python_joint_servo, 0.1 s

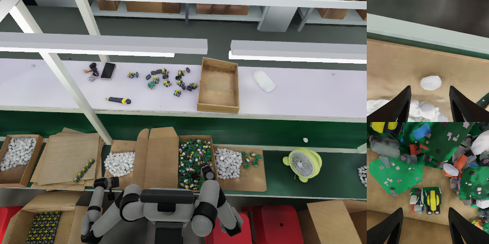R joints 31 42 -8 -129 -83 -2 -81, 303 -230 35, 8 -19 -98, 91 42 0, 52. L joints 50 57 33 -119 -118 -54 -7, 218 421 32, 27 5 -96, -20 98 -1, 45. Camera -132 -46 1450, 52 0 -85, 3 -100 2
right.servo_j([0.534, 0.725, -0.139, -2.255, -1.456, -0.039, -1.415])
right.gripper.move(0.052)
left.servo_j([0.864, 0.990, 0.582, -2.081, -2.067, -0.943, -0.119])
left.gripper.move(0.045)

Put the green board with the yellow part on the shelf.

right.servo_j([0.529, 0.717, -0.151, -2.233, -1.467, -0.042, -1.402])
left.servo_j([0.853, 0.989, 0.556, -2.066, -2.074, -0.930, -0.124])
